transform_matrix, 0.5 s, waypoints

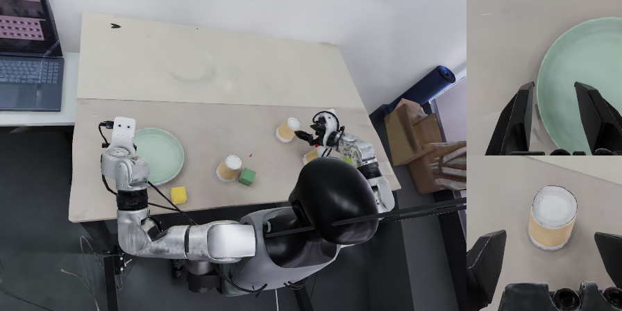R 359 -232 113, 70 30 -65, 38 -92 -2, 70. L 306 338 90, 66 -4 -75, -11 -99 -4, 33. Camera -80 304 806, 42 -32 -85, -14 -95 29
right matrix: 0.606 0.382 0.698 0.359 0.236 -0.924 0.300 -0.232 0.760 -0.017 -0.650 0.113; gripper: 0.070
left matrix: 0.740 -0.110 0.664 0.306 -0.109 -0.993 -0.043 0.338 0.664 -0.041 -0.747 0.090; gripper: 0.033

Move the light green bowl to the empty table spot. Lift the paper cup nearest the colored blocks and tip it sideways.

right matrix: 0.610 0.375 0.698 0.379 0.234 -0.927 0.293 -0.230 0.757 -0.016 -0.653 0.089; gripper: 0.071
left matrix: 0.733 -0.113 0.671 0.308 -0.167 -0.986 0.017 0.348 0.659 -0.124 -0.741 0.062; gripper: 0.032
